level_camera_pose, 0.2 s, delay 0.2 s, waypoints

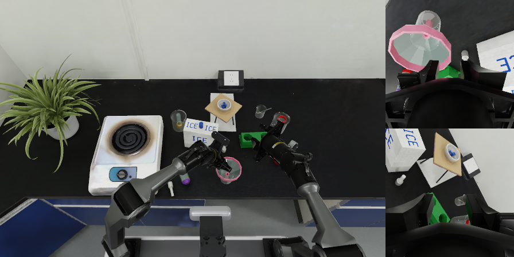R 238 735 487, -24 52 82, 49 -67 56, 45. L 86 846 436, 32 88 34, -75 2 66, 32. Camera 998, -1 82 57, 100 2 0
R559684372476552582549433556045 L521712359532588534425502566032

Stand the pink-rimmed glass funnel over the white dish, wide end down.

R559684372477552582550434556046 L524720361533588535425502566033
